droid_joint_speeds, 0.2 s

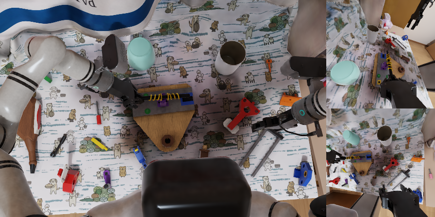R joints 22 64 -90 -116 -84 -105 225, 197 -252 194, -10 24 -96, 0 -97 -25, 64. L joints -48 -86 117 63 81 80 235, 318 85 115, -18 -56 -81, -95 -11 28, 12. Camera 109 28 964, 20 -1 -98, -7 -100 0

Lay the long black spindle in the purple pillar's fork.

[0.00, 0.00, 0.00, 0.00, 0.00, 0.00, 0.00, 0.00, -0.04, -0.06, 0.04, -0.14, 0.02, 0.00, 0.00, 1.00]
